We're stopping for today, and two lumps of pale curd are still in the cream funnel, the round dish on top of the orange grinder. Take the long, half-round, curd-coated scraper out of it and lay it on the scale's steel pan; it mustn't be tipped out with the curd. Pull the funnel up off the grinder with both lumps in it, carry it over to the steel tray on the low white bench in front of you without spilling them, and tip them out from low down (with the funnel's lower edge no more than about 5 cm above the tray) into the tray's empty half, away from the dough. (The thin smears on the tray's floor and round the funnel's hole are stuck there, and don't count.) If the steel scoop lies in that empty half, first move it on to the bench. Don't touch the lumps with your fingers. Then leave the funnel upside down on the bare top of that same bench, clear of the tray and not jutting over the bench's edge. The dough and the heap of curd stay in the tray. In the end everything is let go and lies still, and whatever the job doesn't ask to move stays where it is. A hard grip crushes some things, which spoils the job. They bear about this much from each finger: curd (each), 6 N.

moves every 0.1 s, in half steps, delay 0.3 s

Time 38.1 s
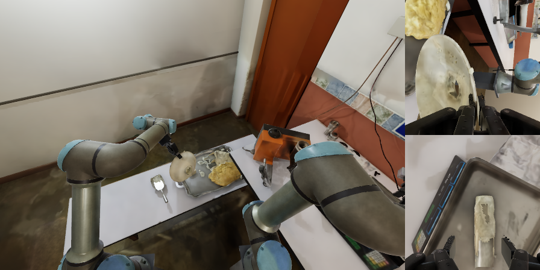C549 R696688314500600500563500578063 L462717391566543439532410470006

L473480490498496498494
L473480490498496498494
L471480490
L473480490498496496494
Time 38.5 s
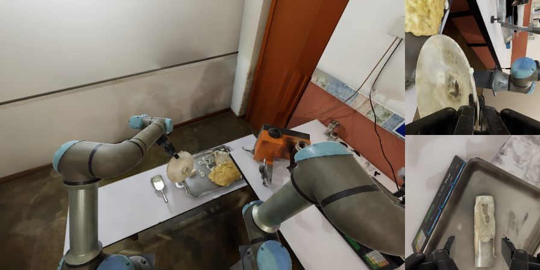C549 R696688314500600500563500578063 L458715389568542439531409472006

L473480490
L481486491
L481486491498498498494
L479484491
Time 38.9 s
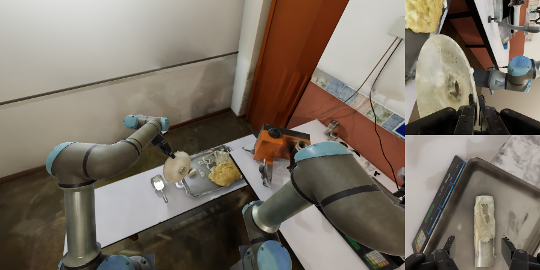C549 R696688314500600500563500578063 L453712388570540441530408474006

L473480490498496498494
L473480490
L471480488498496498494
L471480488
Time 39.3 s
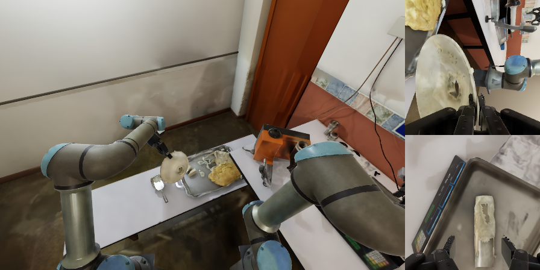C549 R696688314500600500563500578063 L450710386571539441530408475006

L473480488498496496494
L473480490
L482486493
L482486493498498498494
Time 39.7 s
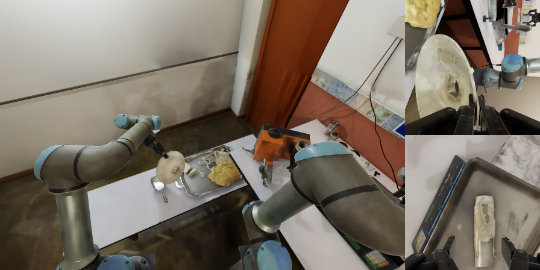C549 R696688314500600500563500578063 L444707385573537442529407477006

L479484491
L473480488498496496494
L473480490
L475482490498496498494
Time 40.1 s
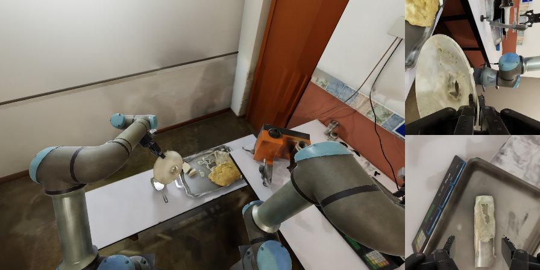C549 R696688314500600500563500578063 L441705383574536443528407478006

L477484491
L479484491498498498494
L481486491
L484488493
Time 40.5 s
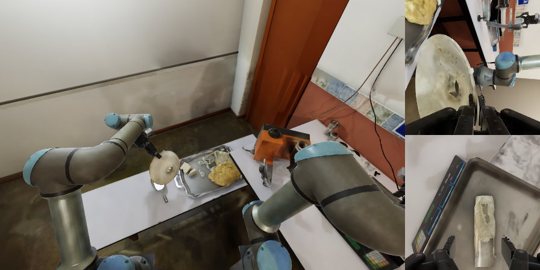C549 R696688314500600500563500578063 L436702382576534444527406480006

L486490493500498498494
L488490495
L490490495
L492490495
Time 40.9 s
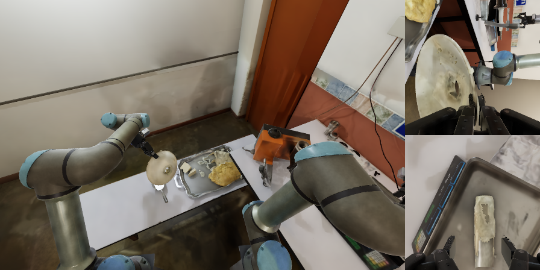C549 R696688314500600500563500578063 L433700380576533444526406481006

L490490495498498500494
L492490497
L492492497
L494492498
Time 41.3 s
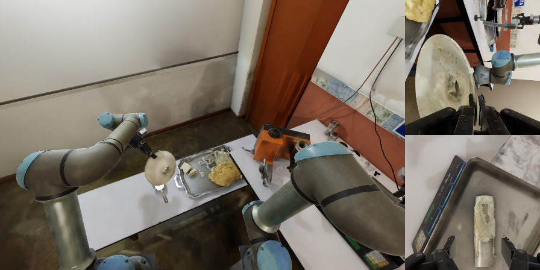C549 R696688314500600500563500578063 L431699380577532445526405481006

L492492497
L494494496
L494494496
L496494496500498498494
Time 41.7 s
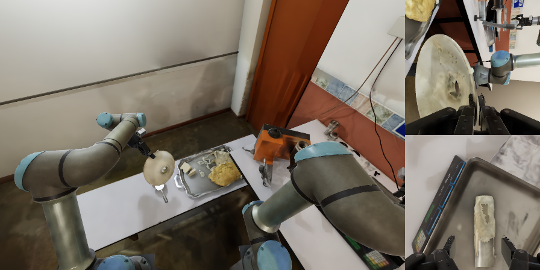C549 R696688314500600500563500578063 L429698379577532445526405482006

L496494496
L496494498
L496494498
L496494496
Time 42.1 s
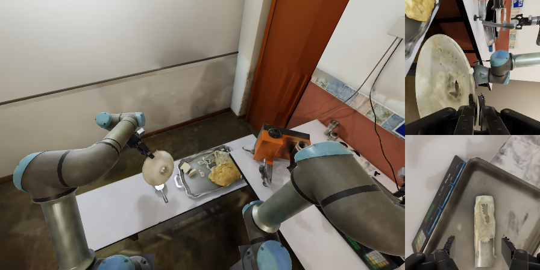C549 R696688314500600500563500578063 L428697379578531446526405482006

L496494496
L496494496
L496494496
L496494498
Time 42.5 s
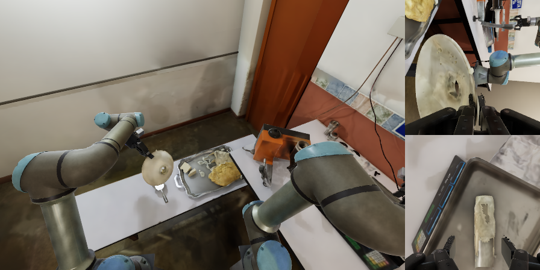C549 R696688314500600500563500578063 L428697379578531446525405482006

L496494498
L498496498
hold
hold
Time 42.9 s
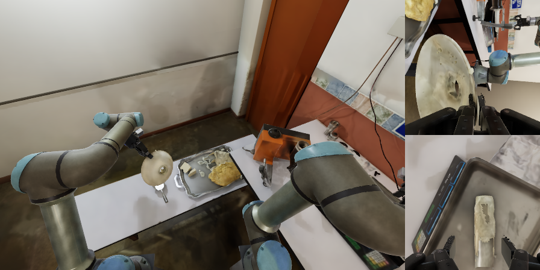C549 R696688314500600500563500578063 L427696378578531446525405482006

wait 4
L470524498498496498494
L397584489494486494494
L307664463489472489494
L345634466491478491494
L329654433493474486494
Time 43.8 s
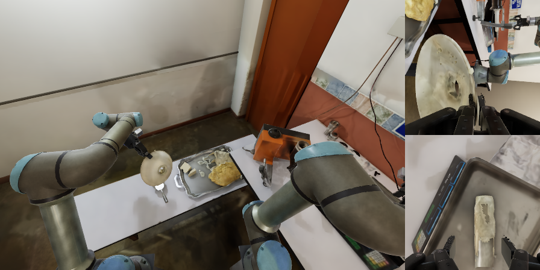C549 R696688314500600500563500578063 L424698378579530447525405483006

L325666397495470484494
L343650404495472486494
L389618405495478488494
L435578432497486490494
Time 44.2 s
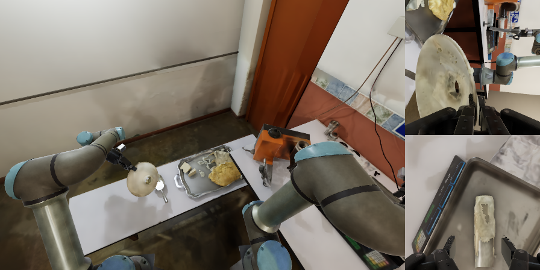C549 R696688314500600500563500578063 L393724369588522459520402491006

L442566440497488492494
L487518483
hold
hold
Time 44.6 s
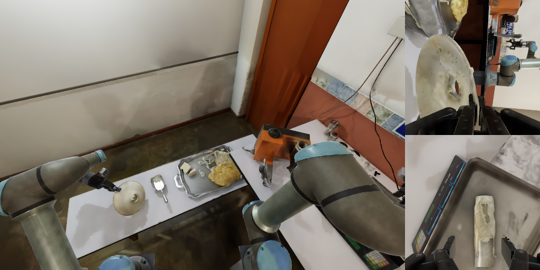C549 R696688314500600500563500578063 L372745353595514471513401496006

hold
L498514502500500496494
L494524502
L490534503497500492494
L490532501497500492494
L490534503497500492494
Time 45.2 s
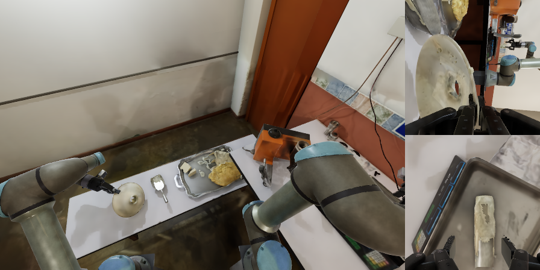C549 R696688314500600500563500578063 L371747352595513472512401497006

L494524500
L494518500498500496494
L496514500
L488518503500500502514
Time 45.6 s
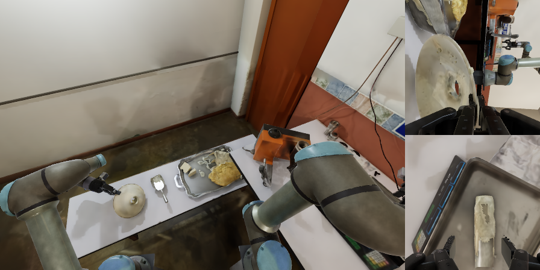C549 R696688314500600500563500578063 L370753352595508471508400498006

L482520505503500508507
L474522506505500512515
L474520508505500512507
L476522506503500512515
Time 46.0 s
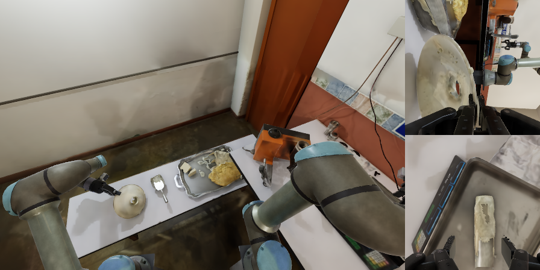C549 R696688314500600500563500578063 L368756353595508471508400498010

L478520507503500512509
L478522505503498512516
L480522505505498512509
L482524505505500512516
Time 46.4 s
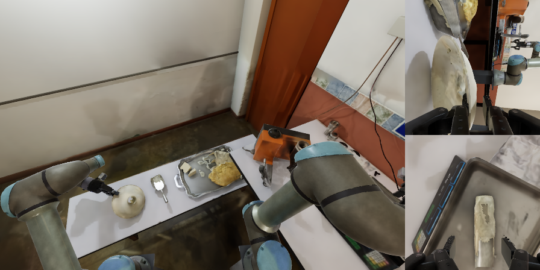C549 R696688314500600500563500578063 L364760354595516471515401496025

L486524505505500512509
L486526505503500512516
L488528503503500512509
L490530503503500512516
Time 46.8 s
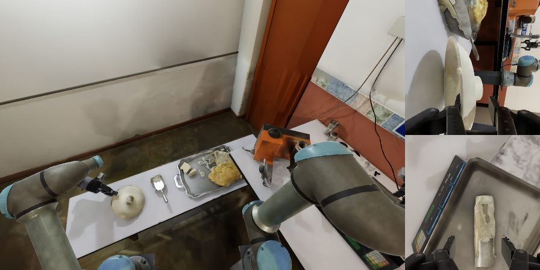C549 R696688314500600500563500578063 L361764355593523472522403493041

L494530500505500512509
L496530502505500512516
L496530500505500512509
L496532502503500512508
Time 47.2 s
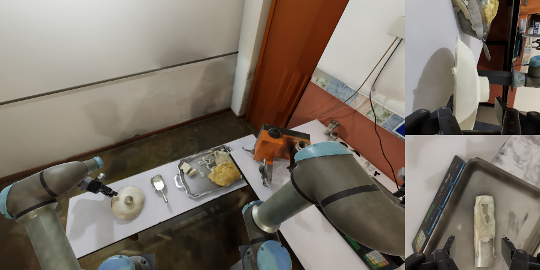C549 R696688314500600500563500578063 L359769355591530473529405492057

L496532502503500510500
L494528502503500508500
L496528500503500508500
L496532500501500508500
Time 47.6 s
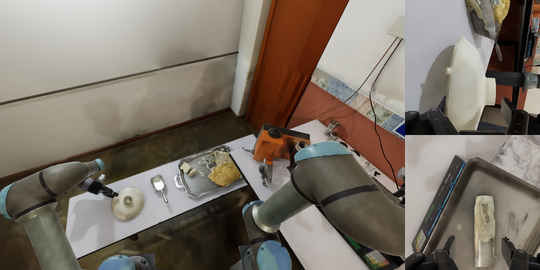C549 R696688314500600500563500578063 L358775355589538474536407489070

L498530500501500508500
L488522505503500512500
L478512505505500516500
L467506510507500520500
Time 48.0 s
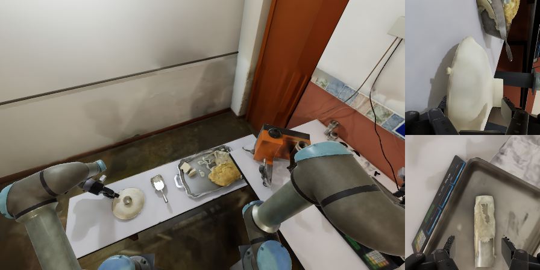C549 R696688314500600500563500578063 L357780356587543474541410488070

L476502506505500512500
L478496505503500510517
L478490507503500510517
L469486510503500514517
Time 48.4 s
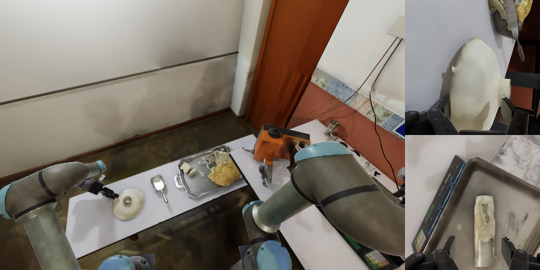C549 R696688314500600500563500578063 L354783357582551476549414485070

L472488508505500512505
L465452510502500506500
L455416515
L445388518
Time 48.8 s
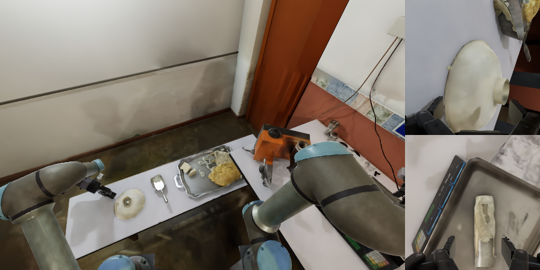C549 R696688314500600500563500578063 L350781358579557476555418484087

L445388516
L465428510
L484468505
hold
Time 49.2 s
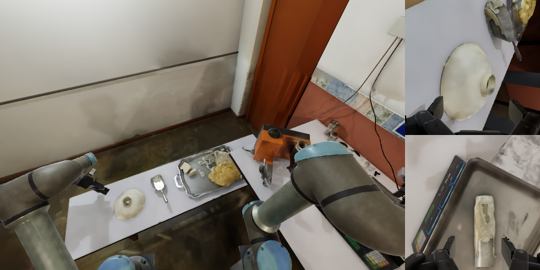C549 R696688314500600500563500578063 L342767361578558477556419483087

hold
hold
hold
hold
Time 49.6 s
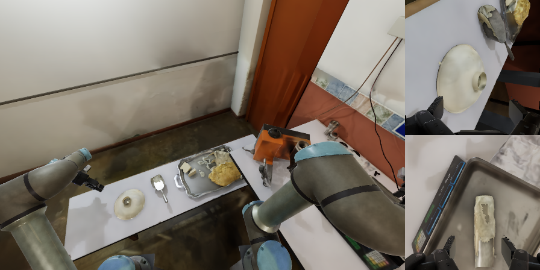C549 R696688314500600500563500578063 L339761361578558477556419483087

hold
hold
hold
hold
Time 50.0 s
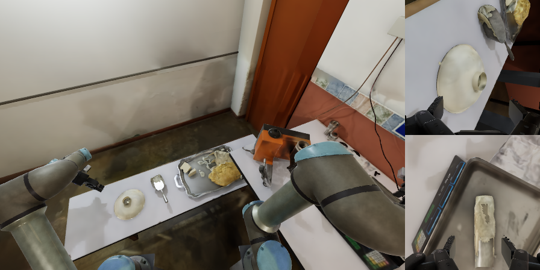C549 R696688314500600500563500578063 L339761361578558477556419483087

hold
hold
hold
hold
